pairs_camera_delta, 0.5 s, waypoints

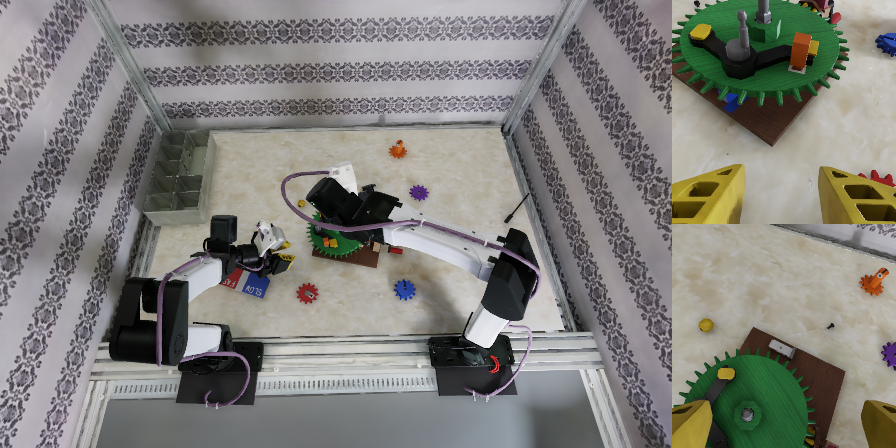R 24 -62 878, -5 -35 94, 96 -26 -4, 74. L -124 74 966, 84 -3 55, 38 75 -54, 36. Camera 957, -1 -50 -87

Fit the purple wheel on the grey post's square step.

R: position x=+75 y=-40 z=-4 rotation rx=-15.1 ry=+4.8 rz=-10.9 grip=+1 | L: position x=+0 y=+0 z=+0 rotation rx=-0.1 ry=+0.0 rz=+0.0 grip=-1
